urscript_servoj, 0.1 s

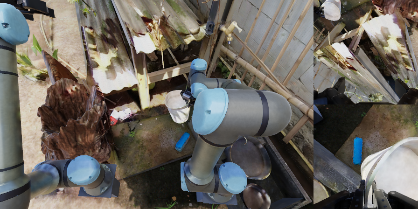R joints 89 -80 121 -126 -89 30, 449 -173 359, -8 3 -100, 51 86 -1, 12. L joints 97 -116 82 -99 -112 3, 374 386 956, 67 -29 -68, 16 96 -24, 88. Camera -163 -15 1269, 55 4 -83, 5 -100 -1
servoj([1.5519, -1.3987, 2.1058, -2.2036, -1.5496, 0.5314]) # right
rq_move(219) # right
servoj([1.6899, -2.0269, 1.4276, -1.7286, -1.9518, 0.0497]) # left
rq_move(0) # left

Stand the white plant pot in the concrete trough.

servoj([1.5359, -1.4250, 2.0958, -2.1712, -1.5491, 0.5281]) # right
rq_move(255) # right
